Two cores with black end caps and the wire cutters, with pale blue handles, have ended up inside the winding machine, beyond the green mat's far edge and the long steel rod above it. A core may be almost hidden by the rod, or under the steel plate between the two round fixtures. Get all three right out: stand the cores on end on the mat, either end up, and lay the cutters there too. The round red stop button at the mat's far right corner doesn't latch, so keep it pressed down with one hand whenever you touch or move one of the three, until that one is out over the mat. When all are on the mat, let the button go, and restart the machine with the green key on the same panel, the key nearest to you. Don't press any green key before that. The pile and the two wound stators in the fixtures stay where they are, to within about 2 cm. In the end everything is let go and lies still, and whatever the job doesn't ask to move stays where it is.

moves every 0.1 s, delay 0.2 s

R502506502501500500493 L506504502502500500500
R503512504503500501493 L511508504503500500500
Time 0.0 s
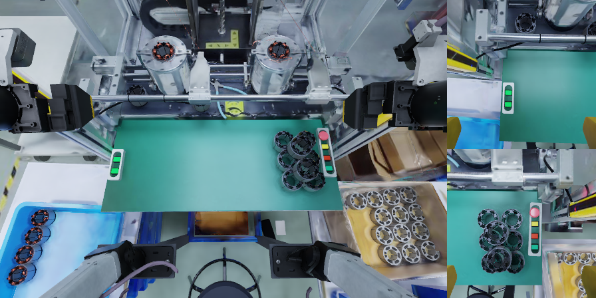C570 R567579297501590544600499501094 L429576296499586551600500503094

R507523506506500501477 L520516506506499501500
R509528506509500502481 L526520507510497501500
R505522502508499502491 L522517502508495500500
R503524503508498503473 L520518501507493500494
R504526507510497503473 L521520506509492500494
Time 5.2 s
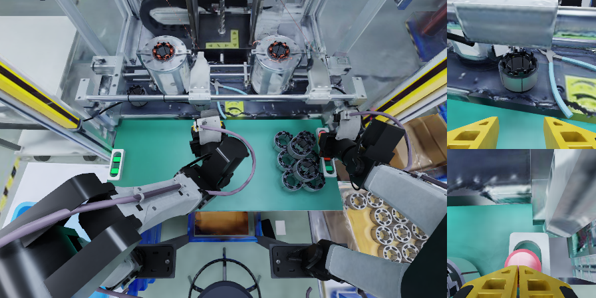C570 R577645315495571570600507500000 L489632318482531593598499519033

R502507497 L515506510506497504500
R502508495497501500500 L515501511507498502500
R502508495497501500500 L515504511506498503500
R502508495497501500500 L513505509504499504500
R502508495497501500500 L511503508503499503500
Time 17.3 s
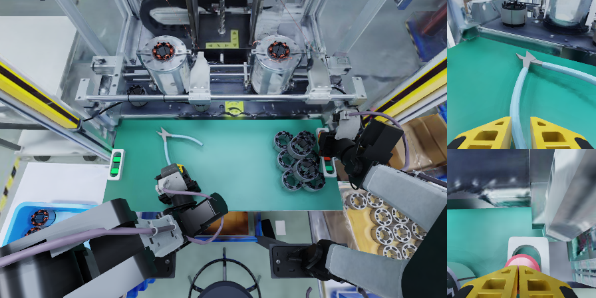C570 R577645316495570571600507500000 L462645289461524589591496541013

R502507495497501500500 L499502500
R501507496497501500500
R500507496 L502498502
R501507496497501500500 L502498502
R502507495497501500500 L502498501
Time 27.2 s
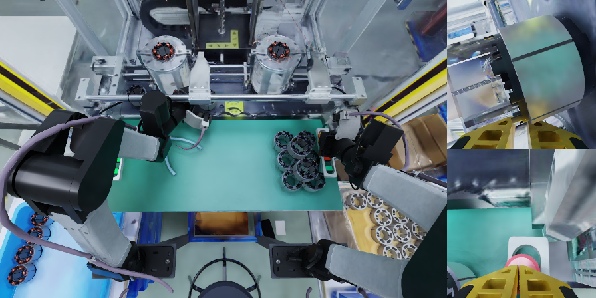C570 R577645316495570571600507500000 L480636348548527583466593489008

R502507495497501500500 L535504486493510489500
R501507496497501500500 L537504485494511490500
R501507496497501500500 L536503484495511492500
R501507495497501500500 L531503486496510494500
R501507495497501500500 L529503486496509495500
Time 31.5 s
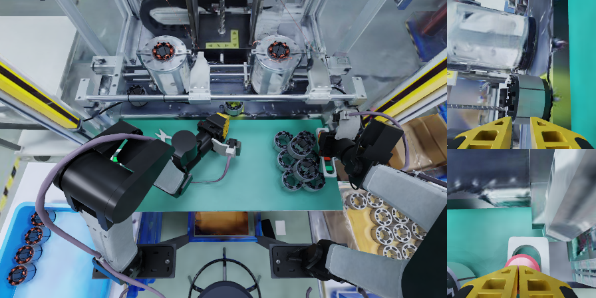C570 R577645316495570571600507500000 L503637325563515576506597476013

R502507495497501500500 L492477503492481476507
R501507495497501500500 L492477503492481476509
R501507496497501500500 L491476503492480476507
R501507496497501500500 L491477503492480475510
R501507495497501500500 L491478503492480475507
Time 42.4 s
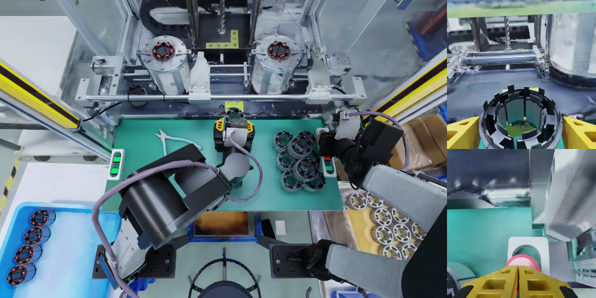C570 R577645316495570571600507500000 L508636323506506600600502494059

R501507495497501500500 L503507491499496500490
R502507495497501500500 L503510487498494500490
R502507495497501500500 L503514485497492501490
R501507496497501500500 L500515487497491501490
R501507496497501500500 L498513491498490500490
R501507496497501500500 L497513494499492500490
R501507495497501500500 L497515496499493501490
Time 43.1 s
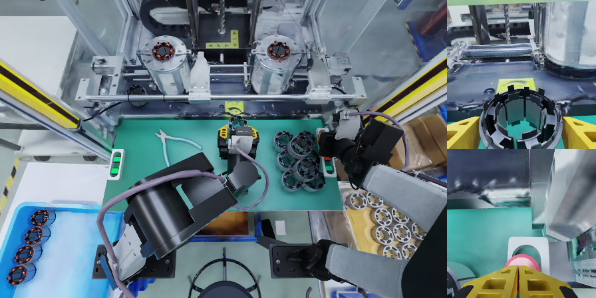C570 R577645316495570571600507500000 L510638318503508600600502497059

R501507495497501500500 L498519497498494502490
R502507495497501500500 L498518498498495502490
R501507495497501500500 L499517499499496502490
R501507496497501500500 L498517499499496502490
R501507496497501500500 L499516499499497502490
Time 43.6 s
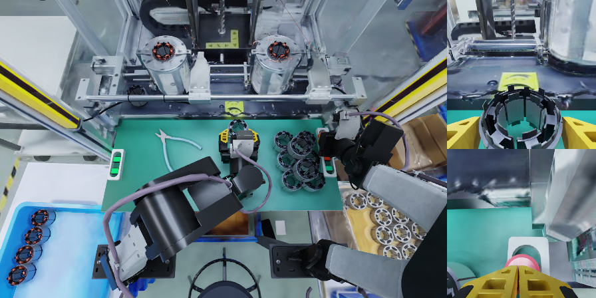C570 R577645316495570571600507500000 L510640316498508600600501502059

R501507495497501500500 L499512499499497502490
R502507495497501500500 L499510500499497501490
R502507495497501500500 L499509500499497501490
R501507496497501500500 L499509500499497501490
R501507496497501500500 L499509500499497502490
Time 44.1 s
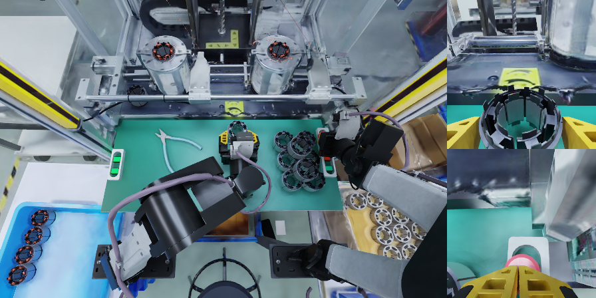C570 R577645316495570571600507500000 L510641316498509600600501502059

R501507496497501500500 L499510500499498502490
R501507495497501500500 L498508500
R501507495497501500500 L498504500
R502507495497501500500
R502507495497501500500
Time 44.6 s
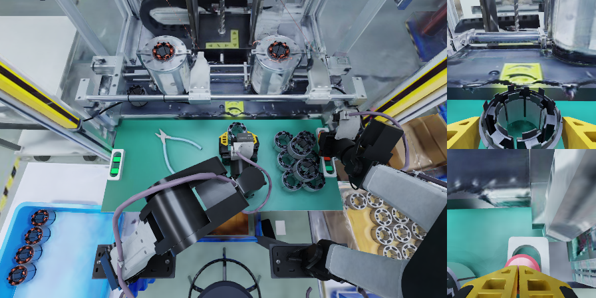C570 R577645316495570571600507500000 L510644316495509599600502504059

R501507495497501500500
R501507496497501500500
R501507496497501500500 L500500500500500500532
R501507495497501500500 L500500500500500500532
R501507495497501500500 L500500500500500500526
R501507495497501500500 L499502499
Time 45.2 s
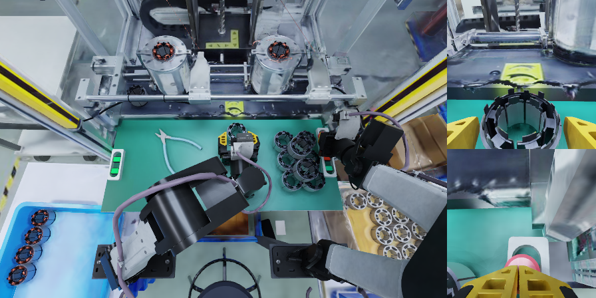C570 R577645316495570571600507500000 L510644316495509599600502505064

R501507495497501500500 L499502499
R502507495497501500500 L499502499
R502507495497501500500 L499502499
R501507496497501500500 L499502499
R501507496497501500500 L499502499
R501507495497501500500 L500502499
R501507495497501500500 L499502499
R501507495497501500500 L499502499
R501507495497501500500 L499502499
R501507495497501500500
R501507495497501500500
R501507495497501500500
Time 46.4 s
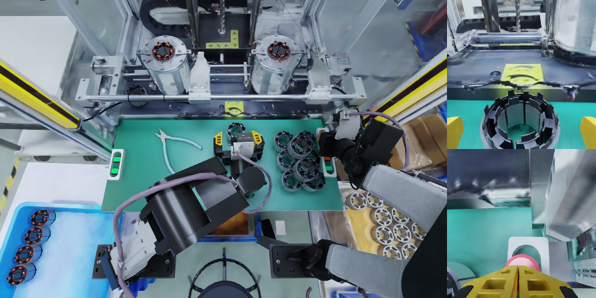C570 R577645316495570571600507500000 L510643316495509599600502505090

R501507495497501500500
R502507495497501500500
R502507495497501500500
R501507496497501500500
R501507496497501500500 L500495498499499499500
R501507495497501500500 L500490496498498498500
R501507495497501500500 L498476491496495493500
R501507496497501500500 L498456489497492486500
R501507495497501500500 L488443490498488479500
R502507495497501500500 L479441493498484474500
R502507495497501500500 L467446500498482471500
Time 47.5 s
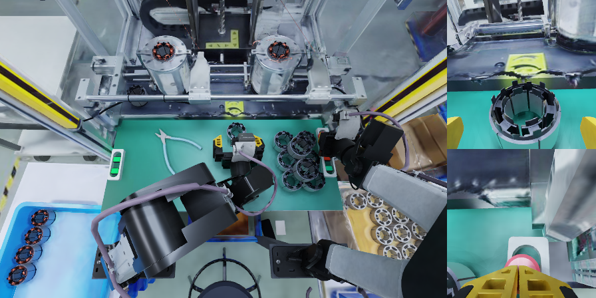C570 R577645316495570571600507500000 L509641312492520598600507507090

R501507495497501500500 L462448506500481468500
R501507496497501500500 L458449512500481467500
R501507496497501500500 L458452513499482468500
R501507496497501500500 L460453513498483469500
R501507495497501500500 L462454513498484470500
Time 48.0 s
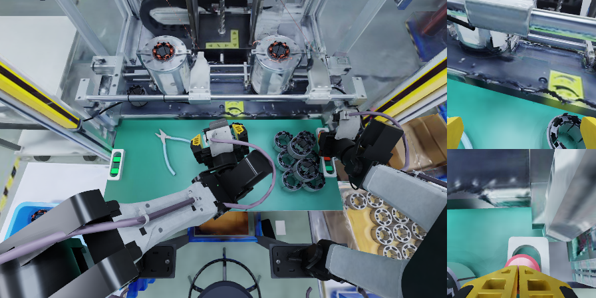C570 R577645316495570571600507500000 L493627310477534591595489528090

R502507495497501500500 L465458514498485472500
R502507495497501500500 L467462515498487474500
R501507496497501500500 L475468513499490479500
R500507496497501500500 L475471516498491481500
R501507496497501500500 L473473519497491483500
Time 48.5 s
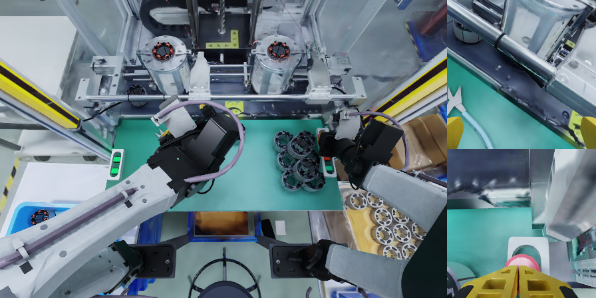C570 R577645316495570571600507500000 L476616313469549582582470549090

R502507495497501500500 L471473520497491484500
R502507495497501500500 L472473522497492485493
R501507495497501500500 L472474524497493485493
R501507496497501500500 L470476527496493486500
R501507495497501500500 L470482528494493487500
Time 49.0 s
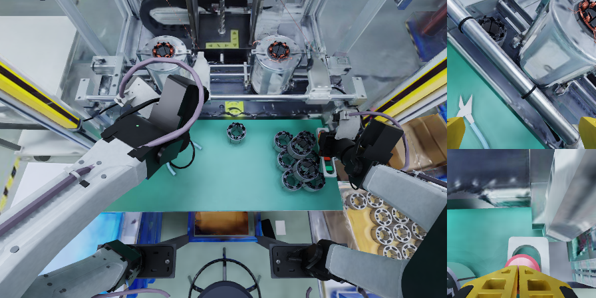C570 R577645316495570571600507500000 L462610320469563571566460564086

R501507495497501500500 L471486527493493487500
R501507496497501500500 L471485527494493487500
R501507496497501500500 L470484528495493486492
R502507495497501500500 L469484529494492486492
R502507495497501500500 L475486525495493487500
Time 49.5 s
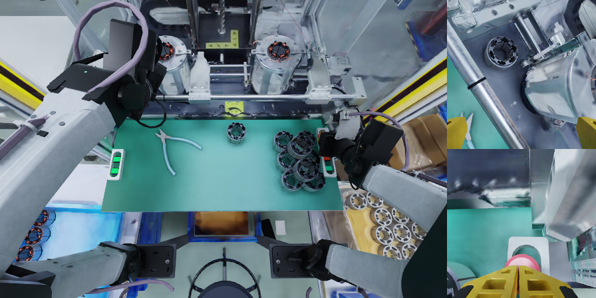C570 R577645316495570571600507500000 L447606330471575559550459576082

R501507495497501500500 L476489526495491486500
R501507496497501500500 L476491526495489485500
R501507496497501500500 L474494528495486483492
R501507495497501500500 L476498526494485483492
R501507495497501500500 L481503524493486484494
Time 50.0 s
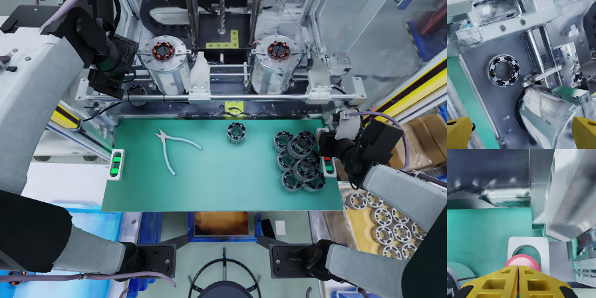C570 R577645316495570571600507500000 L435604340478586545531462587075

R501507495497501500500 L484508522493488485500
R501507495497501500500 L489517518491491488500
R501507495497501500500 L491524514490494490500
R502507495497501500500 L494526510491496493500
R502507495497501500500 L495524507492498495500
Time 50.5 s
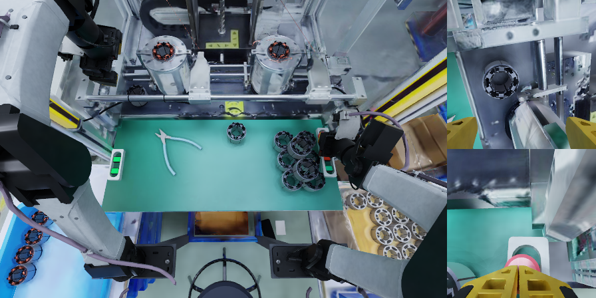C570 R577645316495570571600507500000 L428611348488595528510473596068

R501507495497501500500 L496518504494498497500
R501507496497501500500 L495508504498499498500
R501507496497501500500 L495506502498499499500
R501507495497501500500 L494505501
R501507495497501500500 L494508501498499499500
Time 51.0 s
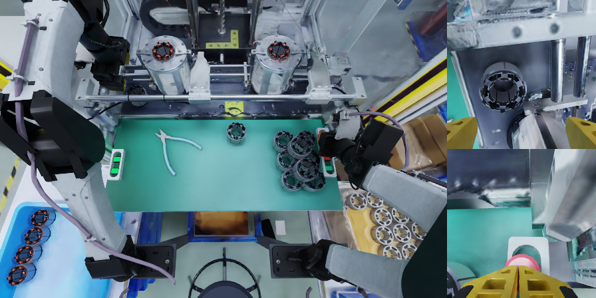C570 R577645316495570571600507500000 L428621350494598517507483598068

R501507495497501500500 L494509499497499499500
R501507495497501500500 L494511500496499499500
R501507495497501500500 L494506501
R502507495497501500500 L494504501
R502507495497501500500 L494503501499499500500
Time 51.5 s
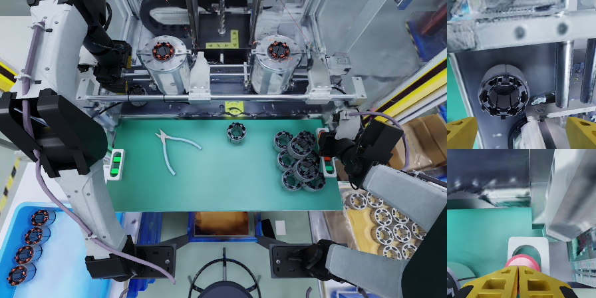C570 R577645316495570571600507500000 L428625351496599514507487599068

R501507496497501500500 L494504499
R500507496497501500500 L494503500
R501507495497501500500 L494501500
R502507495497501500500 L494500499
R501507495497501500500 L494500499
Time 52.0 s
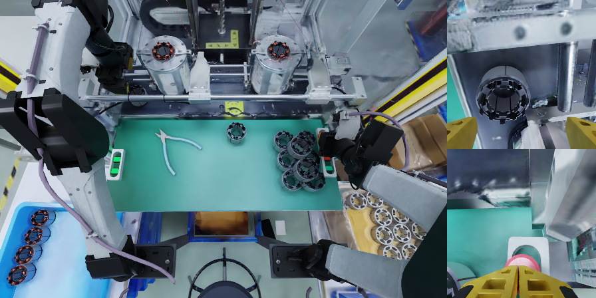C570 R577645316495570571600507500000 L428626351496599513507488599068

R501507496497501500500 L495499500
R501507495497501500500 L497498500
R502507495497501500500 L499499500
R501507495497501500500 L499499500
R501507495497501500500
R501507496497501500500
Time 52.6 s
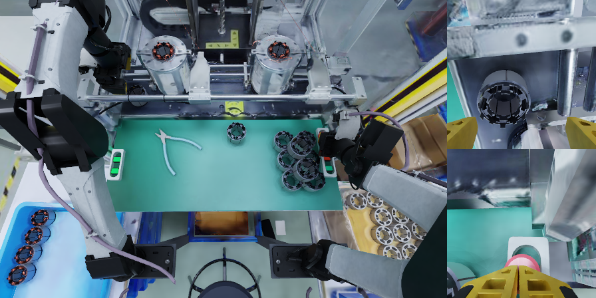C570 R577645316495570571600507500000 L427627351496599512506488599068

R501507495497501500500
R501507495497501500500
R501507495497501500500
R501507495497501500500 L499502499499500501500
R502507495497501500500 L499503499
R501507495497501500500 L499507499497501500506
R501507495497501500500 L498510498496502500506
R501507496497501500500 L498515498495503500507
R501507495497501500500 L498517497494504500500
R501507495497501500500 L499516496494505500500
R502507495497501500500 L500516497495505500500
R501507495497501500500 L501516496496505499500
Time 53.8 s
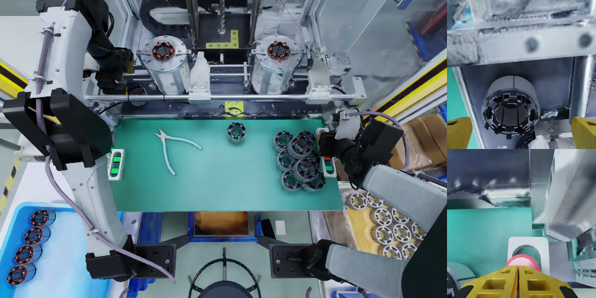C570 R577645316495570571600507500000 L426631350497600505507495600076

R501507496497501500500 L503516496496504498500
R501507496497501500500 L503513495496503498500
R502507495497501500500 L505514496497503498500
R502507495497501500500 L506516496497502497500
R501507495497501500500 L507516496497502497500
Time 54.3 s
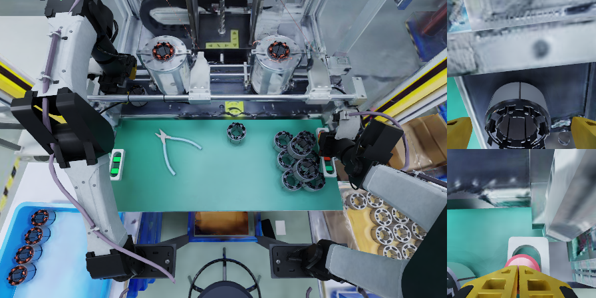C570 R577645316495570571600507500000 L426635348497600501510499599076

R501507496497501500500 L508511497498502497500
R501507495497501500500 L509511498499502496500
R501507495497501500500 L509510498499502497500
R501507495497501500500 L509508498499501497500
R501507495497501500500 L509505498
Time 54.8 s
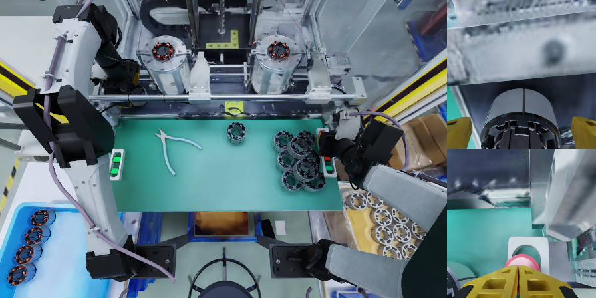C570 R577645316495570571600507500000 L427640347500600498511502599076

R501507495497501500500 L508504499
R501507495497501500500 L507502498
R501507495497501500500 L507499499
R501507495497501500500 L507499499
R501507495497501500500 L507498499
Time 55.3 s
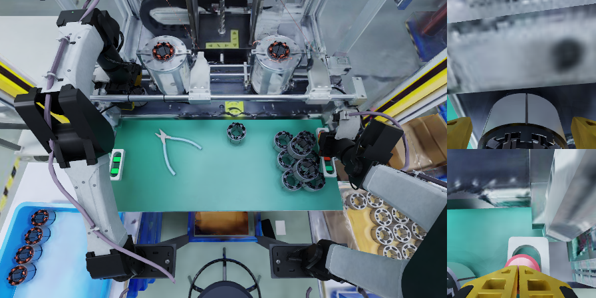C570 R577645316495570571600507500000 L428642347501600497511503599076

R501507495497501500500 L505495500
R502507495497501500500 L504493501
R502507495497501500500 L503493502
R501507496497501500500 L502492501
R500507496497501500500 L501492502
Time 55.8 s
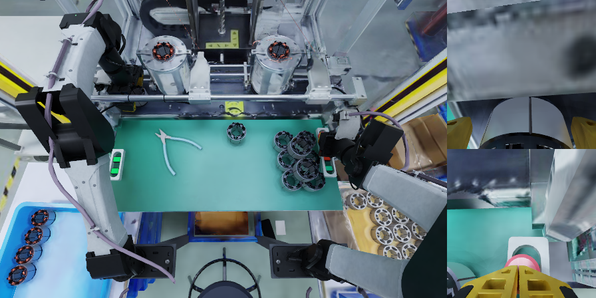C570 R577645316495570571600507500000 L428644346502600495511504599076

R501507496497501500500 L500493501
R502507495497501500500 L500497501
R501507495497501500500
R501507496497501500500
R501507495497501500500
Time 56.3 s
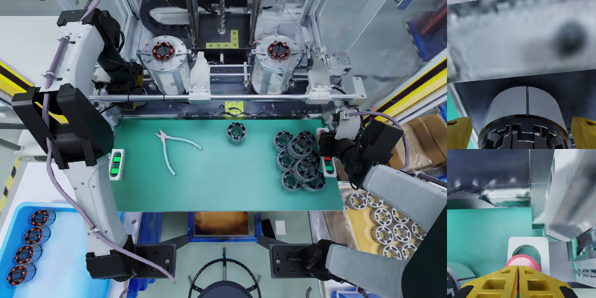C570 R577645316495570571600507500000 L429642347502600497511502599076

R502507495497501500500 L500501500500500500460
R502507495497501500500 L500501500500500500460
R501507495497501500500 L499501500499500500460
R501507496497501500500 L499501499499500500460
R501507496497501500500 L499501500500500500460
R501507495497501500500 L499499502
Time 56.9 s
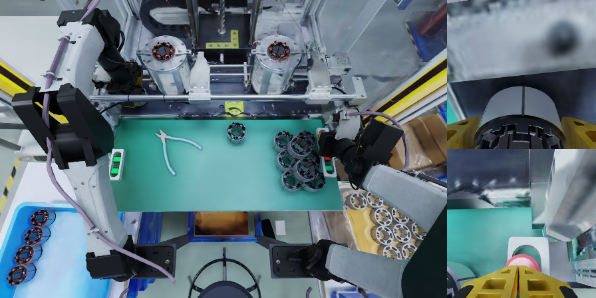C570 R577645316495570571600507500000 L429642347502600498511502599060

R501507495497501500500 L498498502
R501507495497501500500 L497492504
R501507495497501500500 L497486506502499501490
R501507495497501500500 L496481509505498502490
R501507495497501500500 L496481509507497504490
R502507495497501500500 L495474507508496505490
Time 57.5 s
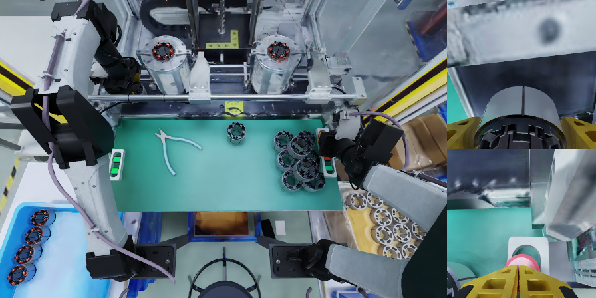C570 R577645316495570571600507500000 L429637348502600501511499599060

R502507495497501500500 L495462506511495506490
R501507496497501500500 L496445505516496507490
R501507496497501500500 L496433502518496507490
R501507496497501500500 L497429495517497506490
R501507495497501500500 L498432491516498506490
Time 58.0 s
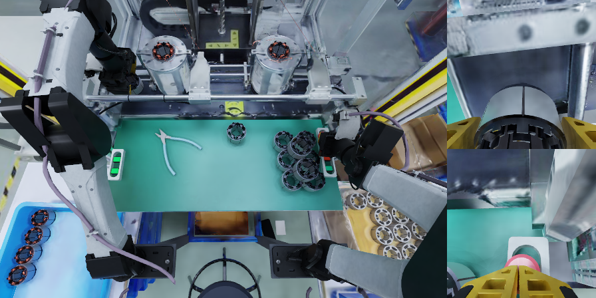C570 R577645316495570571600507500000 L428628350497599511508490599060

R501507495497501500500 L499441483514500506490
R502507495497501500500 L501447477512501505490
R502507495497501500500 L503461468508503505490
R501507495497501500500 L504473463506504504490
R501507496497501500500 L503484467503504504490
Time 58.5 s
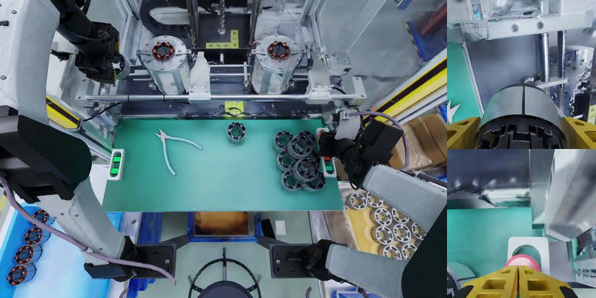C570 R577645316495570571600507500000 L429606346493596527509473596060

R501507496497501500500 L503492466501505503490
R501507495497501500500 L504498465501506503490
R501507495497501500500 L505501461500507503490
R501507495497501500500 L505498464500507503490
R501507495497501500500 L504496471501506502490
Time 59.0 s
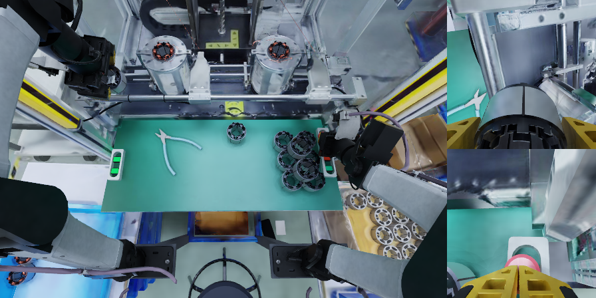C570 R577645316495570571600507500000 L432601329492595530513471595060

R501507495497501500500 L503498477501505502490
R502507495497501500500 L503500482501505502490
R502507495497501500500 L503500486501504502490
R501507495497501500500 L502499490501504502490
R500507496497501500500 L501499492502503501490
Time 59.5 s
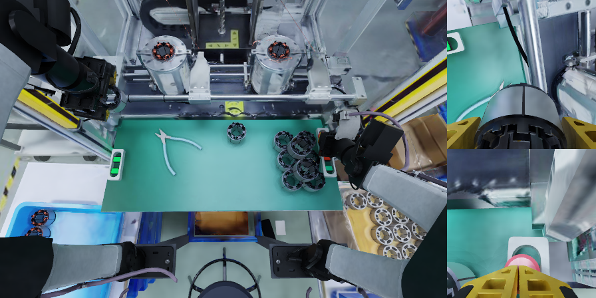C570 R577645316495570571600507500000 L433601318493595529518473595060

R501507496497501500500 L500499492502503501490
R502507495497501500500 L501499491501503501490
R502507495497501500500 L501498492501503501490
R501507495497501500500 L501499492501503501490
R501507496497501500500 L501499494
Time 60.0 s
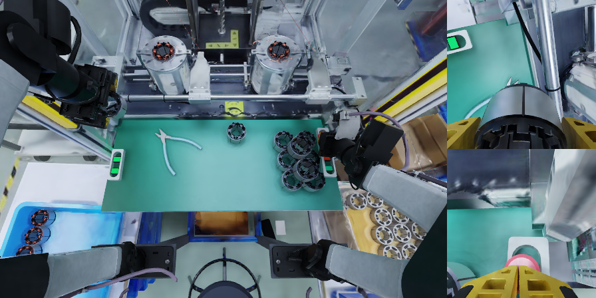C570 R577645316495570571600507500000 L434602313493595529520473594060

R501507496497501500500 L501499497
R501507495497501500500
R501507495497501500500
R501507495497501500500
R501507495497501500500
R501507495497501500500
R502507495497501500500
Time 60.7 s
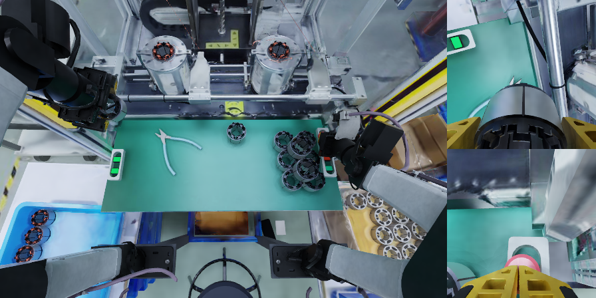C570 R577645316495570571600507500000 L434602312493595529522473594060

R501507495497501500500
R501507496497501500500
R501507495497501500500
R501507495497501500500
R501507495497501500500
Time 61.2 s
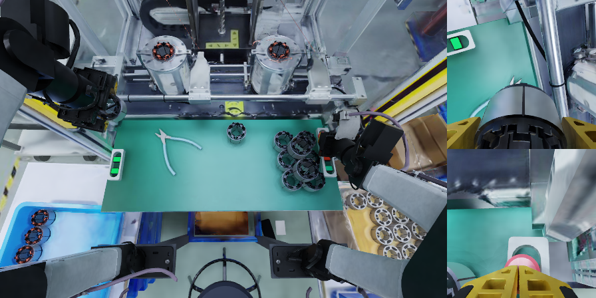C570 R577645316495570571600507500000 L435601312493595530523473593060

R501507495497501500500 L500507498499500500490
R502507495497501500500 L501514496497500499490
R502507495497501500500 L502527491493500498490
R501507495497501500500 L503536489491499497490
R501507496497501500500 L503533490491499497490
R501507496497501500500 L503535489491499497490
R501507495497501500500 L503538490490499497490
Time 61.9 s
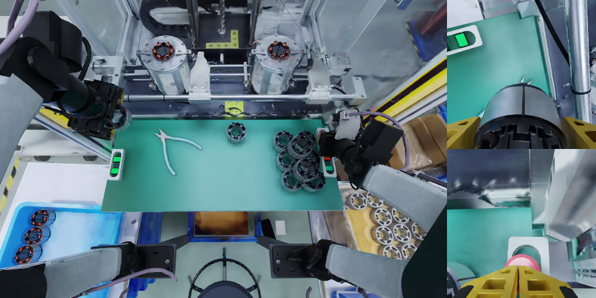C570 R577645316495570571600507500000 L435610309494597524523478595060

R501507495497501500500 L503543488488499496490
R501507495497501500500 L503546487487499496490
R501507495497501500500 L503549487486499496490
R501507495497501500500 L503548486486499496490
R501507495497501500500 L503544488487499496490
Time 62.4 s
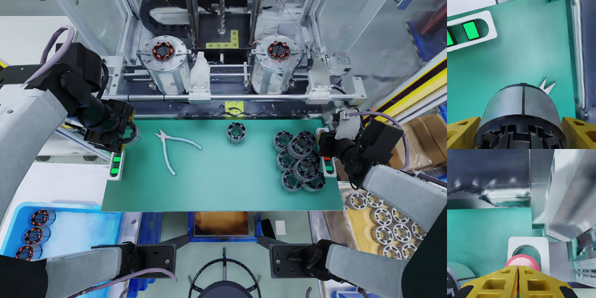C570 R577645316495570571600507500000 L436624304497599514523487596060

R501507495497501500500 L502538489489499497490
R502507495497501500500 L502533490491499497490
R501507495497501500500 L501525492492499498490
R501507495497501500500 L501523493493499498490
R501507496497501500500 L500521495494499498490
